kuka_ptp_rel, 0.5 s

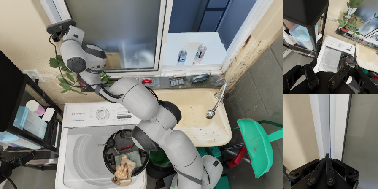R joints 26 41 -5 -52 -50 160 55, 874 30 777, 96 9 -26, 10 -100 0, 0. L joints -4 -64 14 -161 -10 127 10, 359 329 611, 50 -31 -81, -10 -95 30, 88. Camera 51 -84 1406, 45 -17 -88, -35 -93 0

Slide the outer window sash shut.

R: PTP_REL {A1 0.06, A2 0.00, A3 -0.07, A4 0.00, A5 0.03, A6 0.00, A7 0.00}
R: GRIP(0.0)
L: PTP_REL {A1 0.08, A2 0.23, A3 -0.12, A4 0.12, A5 -0.12, A6 -0.06, A7 -0.09}
